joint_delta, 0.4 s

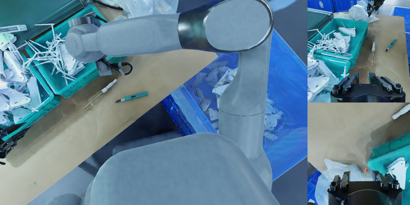R joints 63 84 -90 91 3 6 -78, 531 -18 139, 43 -32 -84, 17 95 -27, 48. L joints 27 50 34 -120 -84 -11 53, 290 361 181, 51 -57 -64, -75 -67 0, 21. Camera 109 -25 857, 23 -6 -97, -23 -97 0

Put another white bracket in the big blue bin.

R397537558288590541547501 L500500500500500500500501
